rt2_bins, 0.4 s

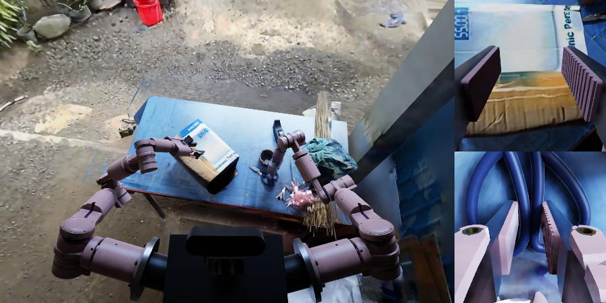R 448 -225 17, 0 0 -100, 79 -61 0, 18. L 473 126 259, 41 -46 -79, -74 -67 0, 46. Camera -117 -1 1269, 50 0 -87, 0 -100 0

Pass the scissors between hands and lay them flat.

0 121 137 182 129 129 190 255 109 87 125 126 127 87 113
